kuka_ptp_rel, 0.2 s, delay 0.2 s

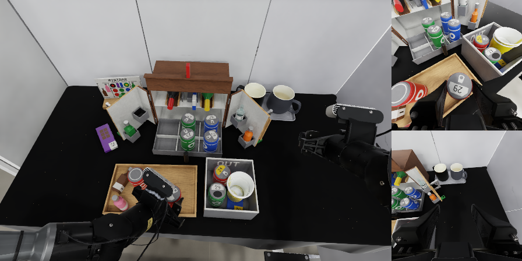R joints -6 57 -52 -1 45 2, 283 -340 235, 72 -7 -69, -11 -99 -2, 70. L joints -78 83 -39 64 33 -93, 185 20 90, 57 -36 -74, -55 -84 -1, 50. Camera 21 -49 638, 57 1 -82, 2 -100 0

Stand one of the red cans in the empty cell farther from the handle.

R: GRIP(70.4)
L: PTP_REL {A1 0.06, A2 0.05, A3 0.13, A4 0.32, A5 -0.14, A6 -0.28}
L: GRIP(45.8)
